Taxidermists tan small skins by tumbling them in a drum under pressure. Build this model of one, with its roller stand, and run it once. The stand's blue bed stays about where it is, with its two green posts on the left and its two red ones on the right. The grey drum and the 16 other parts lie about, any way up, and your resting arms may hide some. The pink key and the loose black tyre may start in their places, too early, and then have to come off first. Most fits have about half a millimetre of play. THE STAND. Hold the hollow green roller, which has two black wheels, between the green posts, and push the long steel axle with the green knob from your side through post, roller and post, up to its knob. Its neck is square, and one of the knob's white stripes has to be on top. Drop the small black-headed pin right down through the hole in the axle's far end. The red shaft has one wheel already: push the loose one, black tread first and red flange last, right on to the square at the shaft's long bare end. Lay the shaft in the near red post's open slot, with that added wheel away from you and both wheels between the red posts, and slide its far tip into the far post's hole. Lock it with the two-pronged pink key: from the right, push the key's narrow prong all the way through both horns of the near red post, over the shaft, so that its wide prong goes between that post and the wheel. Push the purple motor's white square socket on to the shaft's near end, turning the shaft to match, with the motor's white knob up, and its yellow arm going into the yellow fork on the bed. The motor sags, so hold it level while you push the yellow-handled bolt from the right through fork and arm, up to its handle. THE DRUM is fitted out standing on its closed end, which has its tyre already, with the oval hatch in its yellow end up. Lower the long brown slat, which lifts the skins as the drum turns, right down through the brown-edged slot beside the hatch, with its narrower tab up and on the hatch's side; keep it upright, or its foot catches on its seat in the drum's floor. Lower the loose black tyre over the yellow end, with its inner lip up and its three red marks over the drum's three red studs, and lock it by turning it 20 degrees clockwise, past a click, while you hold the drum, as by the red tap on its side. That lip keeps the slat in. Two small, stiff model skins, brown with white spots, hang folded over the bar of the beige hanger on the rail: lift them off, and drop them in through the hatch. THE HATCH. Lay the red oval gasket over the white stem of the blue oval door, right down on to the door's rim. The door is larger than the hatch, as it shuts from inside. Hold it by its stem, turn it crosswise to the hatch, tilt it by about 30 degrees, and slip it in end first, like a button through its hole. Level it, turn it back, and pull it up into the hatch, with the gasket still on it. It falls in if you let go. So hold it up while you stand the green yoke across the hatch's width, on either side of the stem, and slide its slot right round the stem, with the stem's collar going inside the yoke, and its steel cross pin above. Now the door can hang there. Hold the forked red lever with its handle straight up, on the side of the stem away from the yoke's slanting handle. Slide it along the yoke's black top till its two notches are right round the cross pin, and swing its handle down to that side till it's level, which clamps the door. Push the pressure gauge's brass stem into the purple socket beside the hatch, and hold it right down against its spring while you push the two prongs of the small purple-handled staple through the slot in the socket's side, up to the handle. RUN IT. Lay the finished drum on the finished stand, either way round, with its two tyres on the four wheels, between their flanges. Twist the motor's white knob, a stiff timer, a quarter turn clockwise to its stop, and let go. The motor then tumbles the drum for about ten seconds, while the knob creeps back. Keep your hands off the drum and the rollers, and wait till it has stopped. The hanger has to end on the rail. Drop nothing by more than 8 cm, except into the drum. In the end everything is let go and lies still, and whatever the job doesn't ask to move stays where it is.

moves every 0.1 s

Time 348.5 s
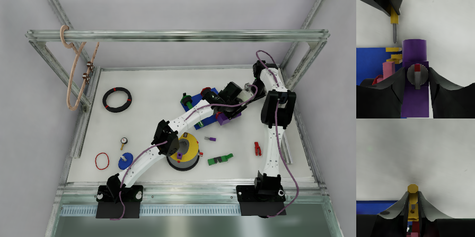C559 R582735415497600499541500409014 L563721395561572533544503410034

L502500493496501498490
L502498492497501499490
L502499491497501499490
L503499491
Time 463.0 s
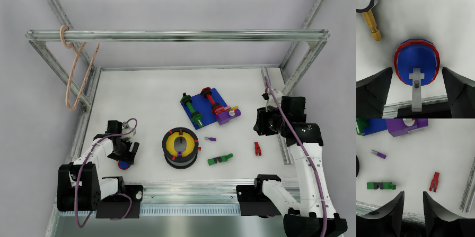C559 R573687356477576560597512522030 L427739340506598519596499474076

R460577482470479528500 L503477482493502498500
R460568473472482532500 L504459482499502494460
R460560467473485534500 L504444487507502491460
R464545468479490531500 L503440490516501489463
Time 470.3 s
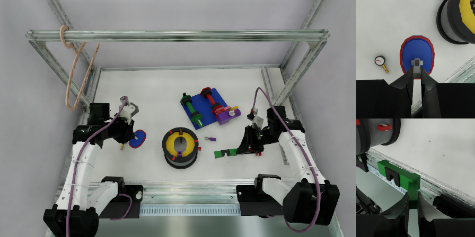C559 R555704338439577518579561504012 L449691353550573547575491434010

R484463551507527495490 L591456519523548478491
R470463567510529500490 L594458513524549477491
R458466576511528504490 L590462503523547477491
R451468582512526508490 L587466496522545477491
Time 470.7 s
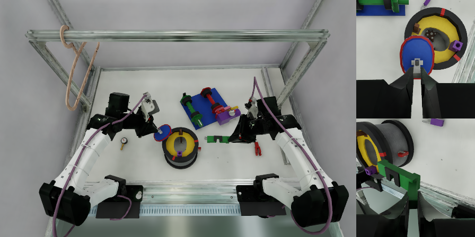C559 R546696350445578531580560491012 L475685355580555525535491407010

R452479576509521508490 L573478490519538479491
R455486568508517507490 L562488487516533482491
R464491552506512505490 L543500488512524486491
R470494537504508503490 L531512489508518490491
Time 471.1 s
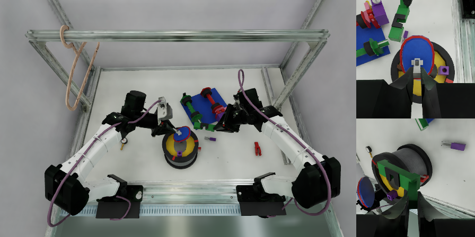C559 R533698363446576535576563480012 L492683351591541504504499400010

R481490528506506502490 L516523493505511494491
R488487523507504502490 L507529497504506496491
R493485520509503501490 L501532497501504498491
R495485519509503501490 L498533497499502500491
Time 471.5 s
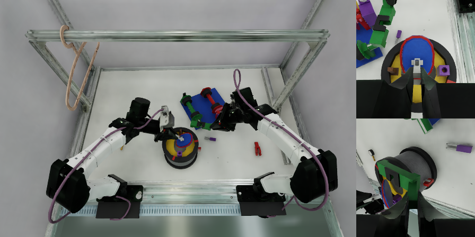C559 R530699364446577535575563477012 L493693349592539499499499400010

R495485519509502501490 L500521498
R495485518509502501490 L501511500
R495487516508501501490 L502502501502502498491
R496492511505501501490 L503500501502502498491
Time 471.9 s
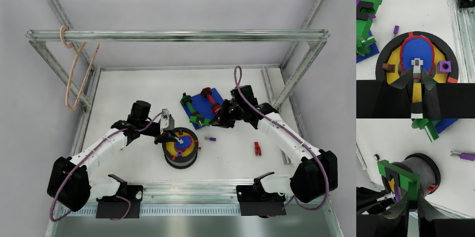C559 R529695368446574541574565481012 L493697349592540498498499400010

R499498505 L502501500
L502501500
hold
hold
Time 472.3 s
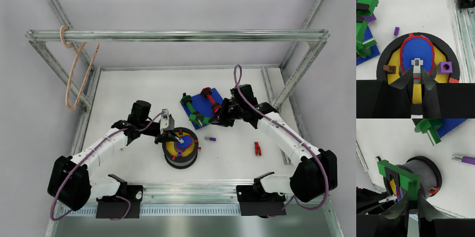C559 R529695369446573542573565481012 L493697349592539497497500400010

hold
hold
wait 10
L498503500
L497505500
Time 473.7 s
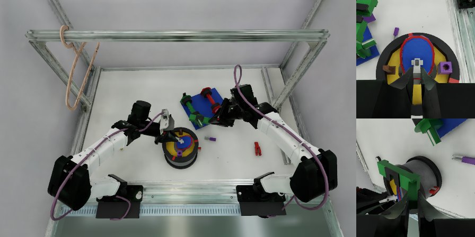C559 R529695369446573542573565481012 L493697349592539497497500400010

L495507500
L495508500
L495507500
L496506500
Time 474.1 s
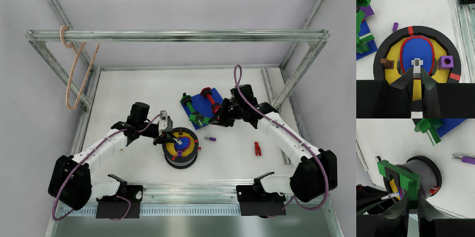C559 R529695369446573542573565481012 L491700349592540498498499400010

L495506500
L495507500
L494508500
L494508500
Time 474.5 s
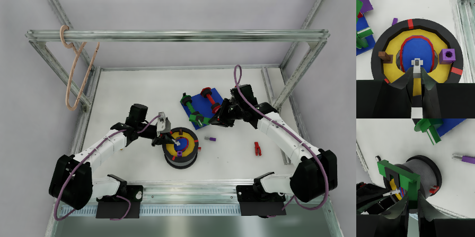C559 R529695369446573541573565481012 L489703349592540498498498400010

L494507500
L494505499
L493506499500502500491
L492508498499501501491
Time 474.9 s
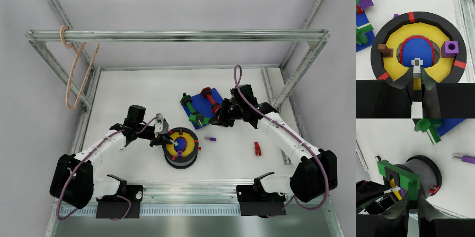C559 R529695369446573541573565481012 L487706350592540498498500400010

L494507497
L494505495497500505491
L495505493496500509491
L495504494496499512491
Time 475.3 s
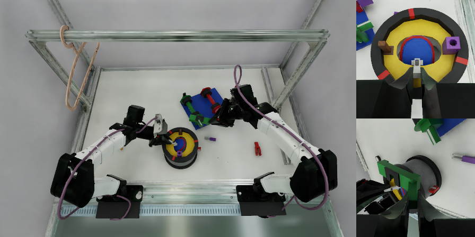C559 R529695369446573541573565481012 L486706350591541498498500400010

L495502495497499515491
L496502498498498515491
L496501499499498515491
L498499501500499512491
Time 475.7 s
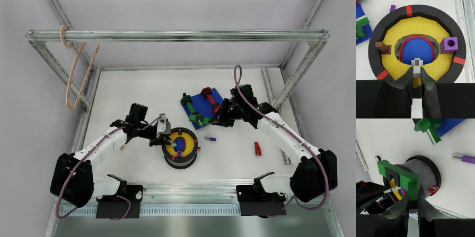C559 R529695369446573541573565481012 L486706349588548497497499400010

L500497502501499510491
L500497502501499508491
L499497502501499506491
L499497502501499505491
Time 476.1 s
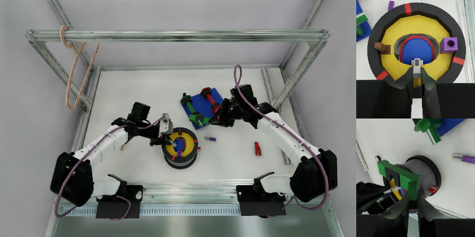C559 R529695369446573541573565481012 L486706349585553497497499400010

L499497503501499504491
L499497503501499504491
L499497502501499504491
L499498502501499503491
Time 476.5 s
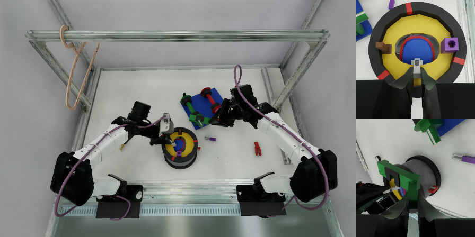C559 R529695369446573541573565481012 L486705349584555497497499400010

hold
hold
hold
hold
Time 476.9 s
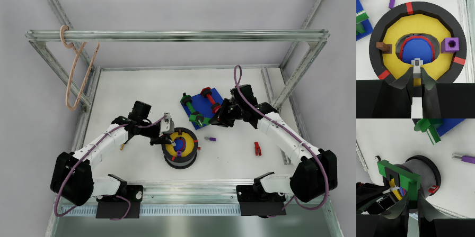C559 R529695369446573541573565481012 L486705349583555497497499400010

L499502501
L499504501501499501491
L500506501501499502491
L500507500501499503491
L499509500500498505491
L498511501499497507491
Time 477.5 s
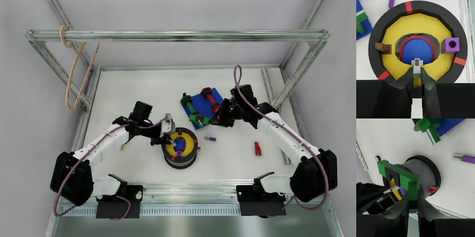C559 R529695369446573541573565481012 L486706349582557498497500400010

L498510501499496511491
L498510501498495515491
L500508500498495517491
L501507499498496517491
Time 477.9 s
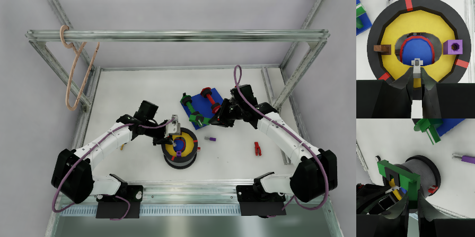C559 R529695369446573541573565481012 L487707349574567499497502400010

L501506499498496516491
L502504499498496515491
L504502500498497511491
L505500500499498507491
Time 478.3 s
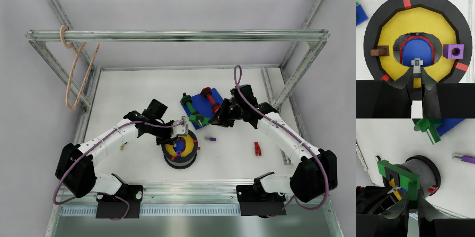C559 R529695369446573541573565481012 L489708349564577499497501400010

L506499500499498504491
L507499500499499503491
L509497500
L508498500
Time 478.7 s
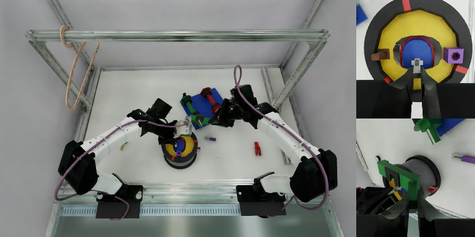C559 R529695369446573541573565481012 L490707349561579499497501400010

L505499500
L503499500
L503499500
L504499500
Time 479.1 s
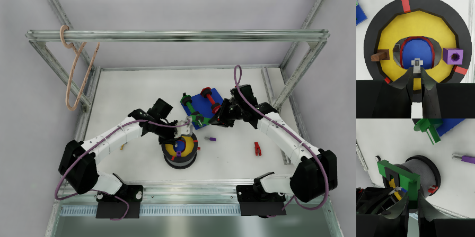C559 R529695369446573541573565481012 L490707349561580499497501400010

L504499501
L504499501
L504499501
L503498501
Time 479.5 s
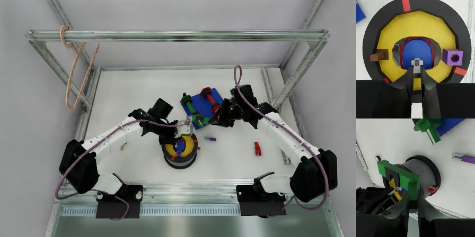C559 R529695369446573541573565481012 L491708349560580499499500400010

L503498501
L503498501
L503498501
L502498501
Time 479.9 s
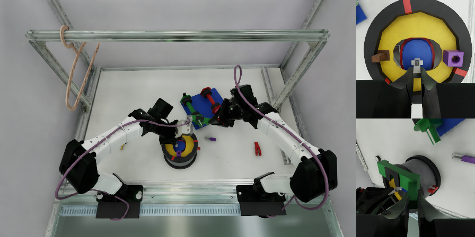C559 R529695369446573541573565481012 L491707349561579499499500400010

L502499500
hold
hold
hold
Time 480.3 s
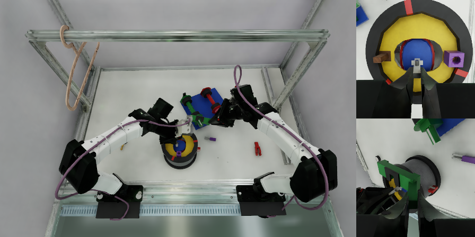C559 R529695369446573541573565481012 L491707349561579500499501400010

hold
L499500500499495503491
L498501502499490507491
L497501505500484510491
L494503508500480513491
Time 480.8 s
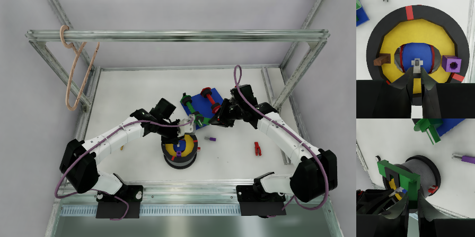C559 R529695369446573541573565481012 L493706349559580503504500400010

L495504508500477515491
L498503507499475515491
L497503505500480513491
L495503505500478509491
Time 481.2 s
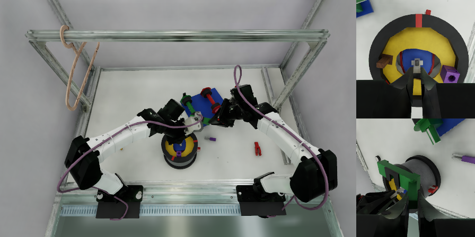C559 R529695369446573541573565481012 L497705350551585511520500402010

L492503506500476505491
L490503506500472504491
L491502506501471503491
L490502506502470502491
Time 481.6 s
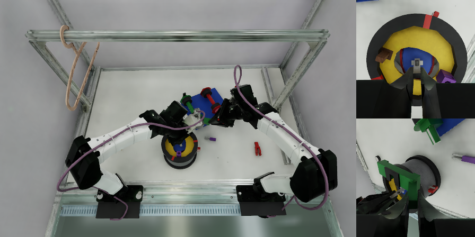C559 R529695369446573541573565481012 L497706350546587519540498408009

L489502507502469502491
L487502507502469502491
L487501507503469502491
L487501506503469503491
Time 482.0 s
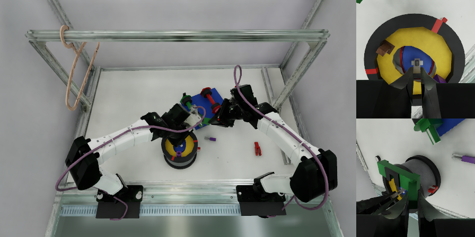C559 R529695369446573541573565481012 L497706350540587527561497421009

L486501506503468503491
L485501506503467503491
L483501506503466504491
L481501506503466504491
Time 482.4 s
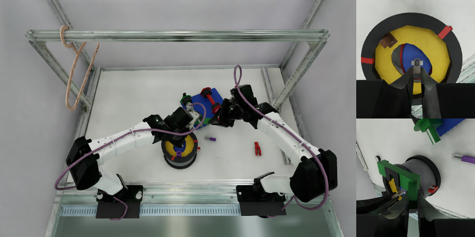C559 R529695369446573541573565481012 L497706350534587535577496436009

L481500506503466505491
L482499507503466505491
L483499508503466505491
L483500508503467505491
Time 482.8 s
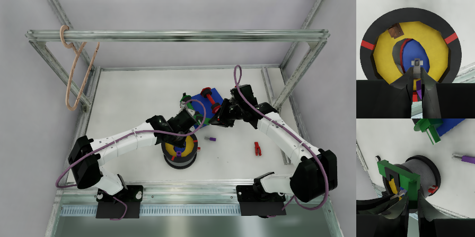C559 R529695369446573541573565481012 L496705349522588542592495462009

L482501507503467506491
L483500507503471506491
L484499507504475506491
L486499507504479506491
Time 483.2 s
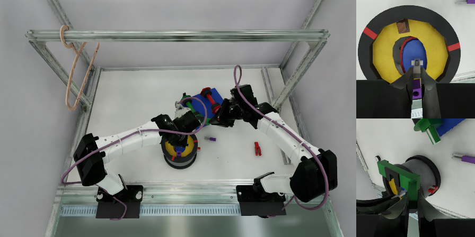C559 R529695369446573541573565481012 L496705349512589544599494484009

L487499508504482505491
L487499508505487506491
L486500508505491506491
L484500507505494507491
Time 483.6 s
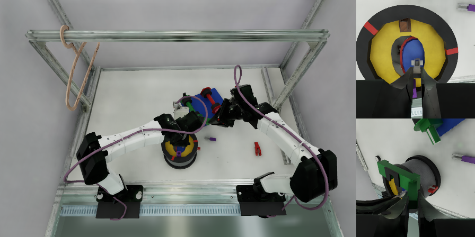C559 R529695369446573541573565481012 L497705349509589545600493494010

L485499507505495507491
L485500508505496508491
L485499508505496508491
L486500507505497507491
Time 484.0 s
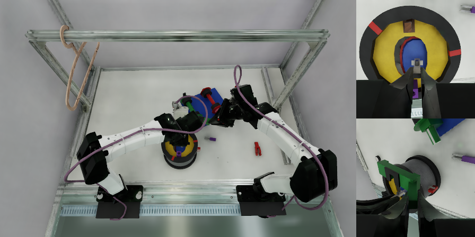C559 R529695369446573541573565481012 L495705350506589546600496496010

L489500506504498505491
L492500504503499503491
L495500503502499502491
L497500501
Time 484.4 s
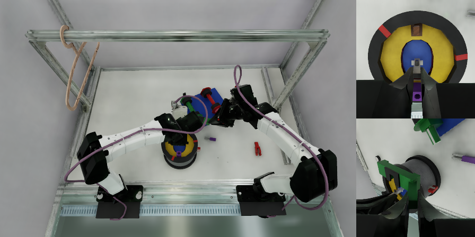C559 R529695369446573541573565481012 L493705351502587549600500498010

hold
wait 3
L501501498
L501500497
L501499497
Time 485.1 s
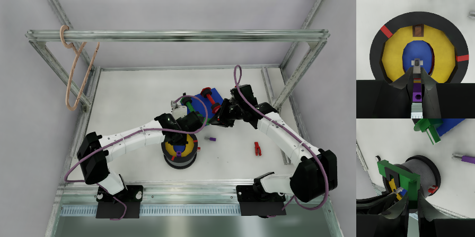C559 R529695369446573541573565481012 L493705351501587549600500498010

L500498497
L500497498
L500496498
L501494499
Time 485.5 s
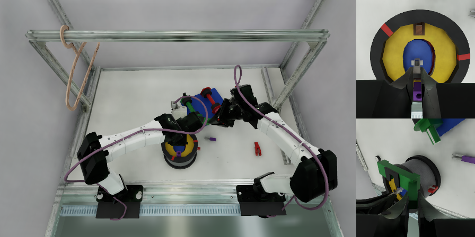C559 R529695369446573541573565481012 L493705351500587548600501498010

L502493500
L503493500
L504492501
L505493501
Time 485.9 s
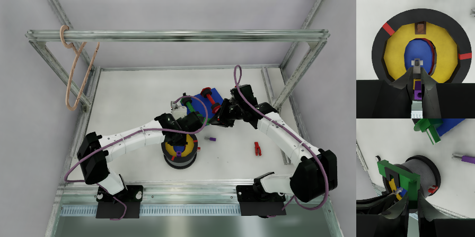C559 R529695369446573541573565481012 L492705350500588548600501498010

L504494501
L504494501
L504494501
L504495501
L503496500
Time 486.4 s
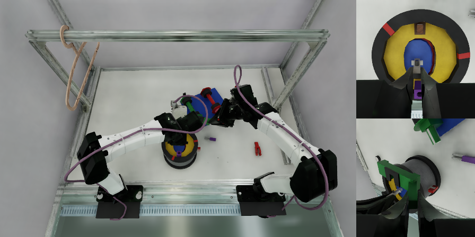C559 R529695369446573541573565481012 L493704351500587548600501498010

L503497500
L502498500
L502499500
L502499500
L502499500
L502499500
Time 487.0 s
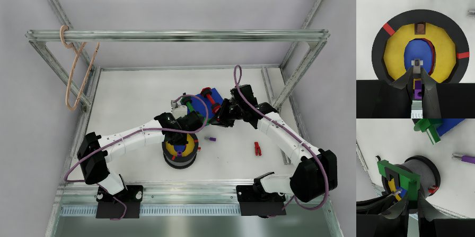C559 R529695369446573541573565481012 L493703351501587549600500498010

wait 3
L501502500
L501504501
L501505501
L501507501
L502508501
L502509501
L502509501
L502509501
L502509501
L501509501
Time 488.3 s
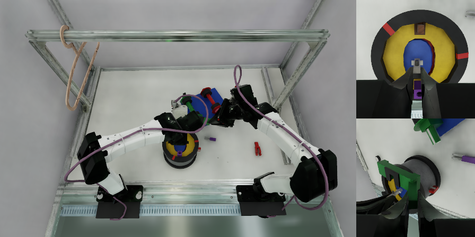C559 R529695369446573541573565481012 L494703351501587549600500498010

L501508500
L500507499
L498506499
L497505498
